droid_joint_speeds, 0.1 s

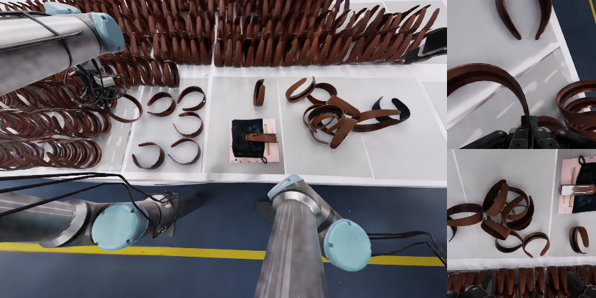R joints 45 -126 110 -95 -71 -41, 374 -368 431, 48 -1 -88, 1 100 0, 87. L joints 96 -75 102 -91 -74 -60, 414 553 140, -44 24 -87, -76 41 50, 5. Camera 107 6 644, 29 5 -95, 7 -100 -3

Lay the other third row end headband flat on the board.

[0.00, 0.00, 0.00, 0.00, 0.00, 0.00, 0.00, 0.26, 0.10, -0.07, 0.09, -0.48, 0.66, 1.00]
